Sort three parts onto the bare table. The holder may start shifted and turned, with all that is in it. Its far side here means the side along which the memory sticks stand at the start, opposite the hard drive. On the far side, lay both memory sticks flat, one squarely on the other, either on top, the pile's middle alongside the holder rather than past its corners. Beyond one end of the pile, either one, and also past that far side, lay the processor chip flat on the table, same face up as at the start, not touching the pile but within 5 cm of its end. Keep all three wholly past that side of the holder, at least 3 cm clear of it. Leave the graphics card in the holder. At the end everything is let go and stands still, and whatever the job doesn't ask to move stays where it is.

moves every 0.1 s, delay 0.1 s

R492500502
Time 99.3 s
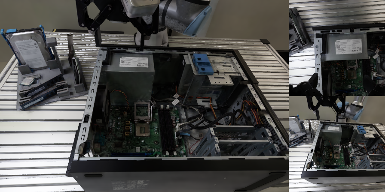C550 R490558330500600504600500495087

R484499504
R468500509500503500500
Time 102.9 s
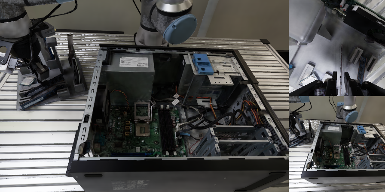C550 R424608349500600500577500436018

R501503500
R501501500500500500482
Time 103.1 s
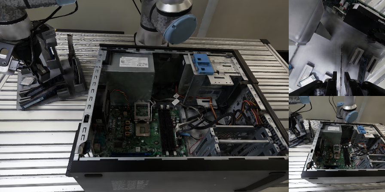C550 R424609349500600500577500436018

R500501500500500500482
R500500499500500500482
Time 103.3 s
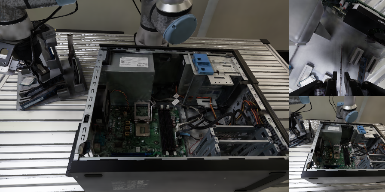C550 R424609349500600500577500436011

R500500499500500500495
hold
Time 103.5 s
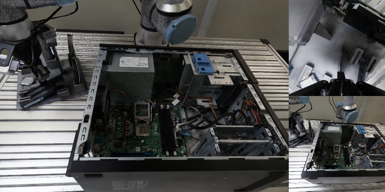C550 R424609349500600500577500436001

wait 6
R500495500
R500491500
R500480500
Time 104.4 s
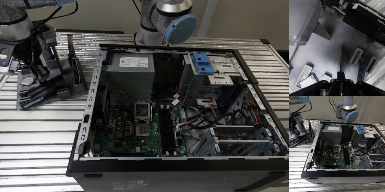C550 R424609349500600500577500436001

R499474500
R499473500
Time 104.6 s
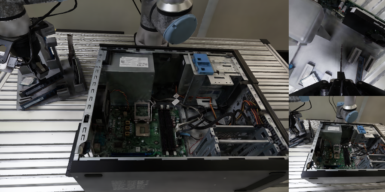C550 R424605349500600500577500436001

R499478500
R500487500
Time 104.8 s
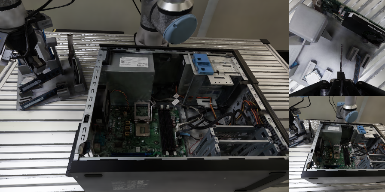C550 R424601349500600500577500436001

R499493500
R500499501
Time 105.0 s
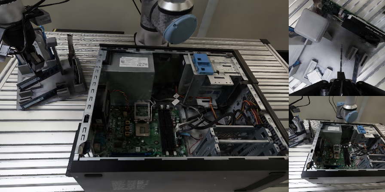C550 R424599349500600500577500436001

hold
R502499493
R504498485501501501499
R508500469507506504499
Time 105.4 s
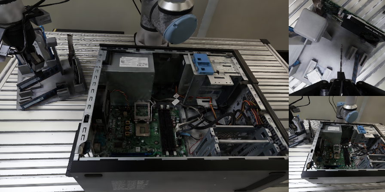C550 R424598347500600500576500436001

R511502460513510506499
R512505454520516510499
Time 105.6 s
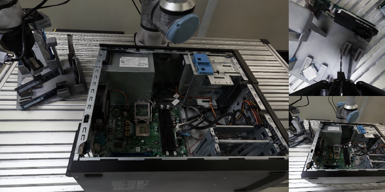C550 R426598342497600505574506433001

R512506457524519512499
R511508461527522514499
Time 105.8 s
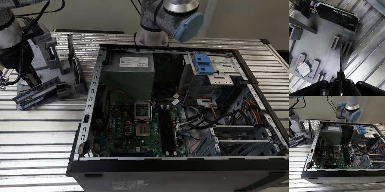C550 R428599333492598519565520427001

R510508465528522514499
R508510470527521514499
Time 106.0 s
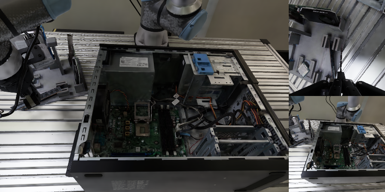C550 R430600326487592537552538424001

R508511472526520514499
R507512476523518512499
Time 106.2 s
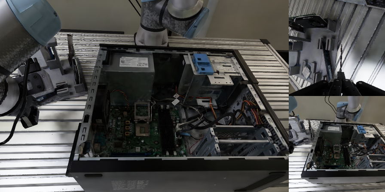C550 R432602321485583554537556426001

R507512478521517511499
R506513482517514509499
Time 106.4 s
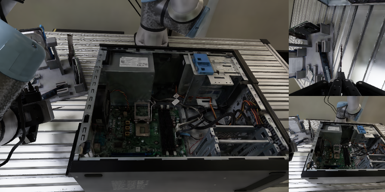C550 R433604316486573567524569431001

R506514483515512508499
R505516487510508505499
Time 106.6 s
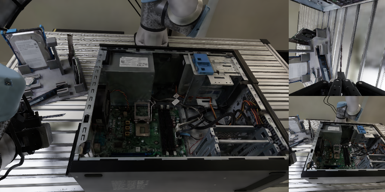C550 R434606313488564576514577437001

R504518488507505503499
R503516494503502501499
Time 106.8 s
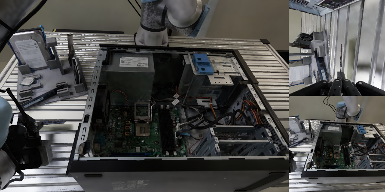C550 R435609310490559580508581442001

R501513496
R501506500
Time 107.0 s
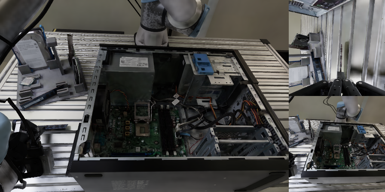C550 R435612309491557581507582443001

R500504500
hold
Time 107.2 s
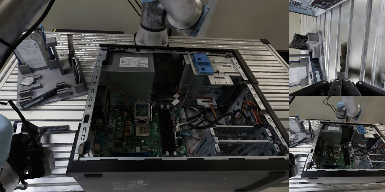C550 R435613309491557582507582443001

hold
R501500498500500500514
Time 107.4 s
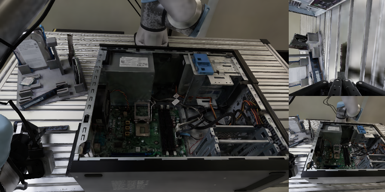C550 R435613309491557582507582443001

R501500497500500500509
R501500493500500500509
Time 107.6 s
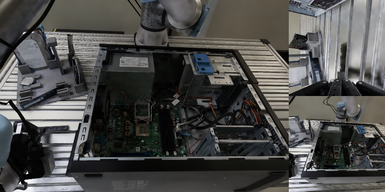C550 R435613309491557581507582443006

R501501491
R502500488
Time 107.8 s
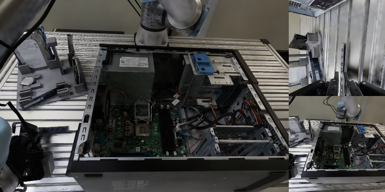C550 R435613308491557581507582443010

R502499488
R500489494496498498500
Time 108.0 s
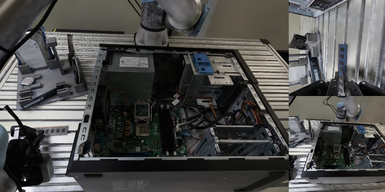C550 R436613306491557581507582443010

R499480501493495497500
R496473515484490493509
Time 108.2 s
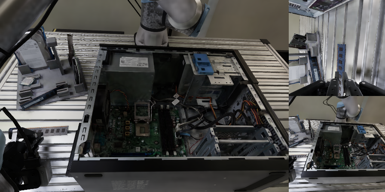C550 R436611304490559580509580441010

R493474523479486490509
R490478532473482488509
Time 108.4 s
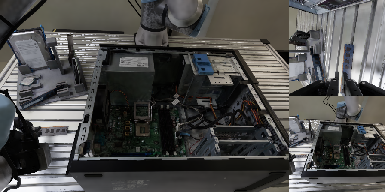C550 R435607307488568573517573434014

R490482534472481487500
R490486538471480487500
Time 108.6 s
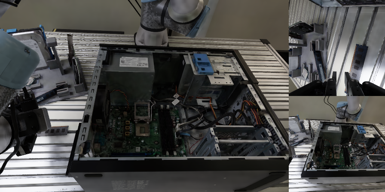C550 R433603313486580558530559425019

R490488538471480487500
R491492537472481488500
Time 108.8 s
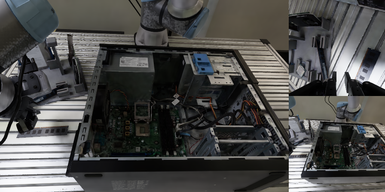C550 R432601320488591541545542421019

R491494536474483488500
R493498532479486490500
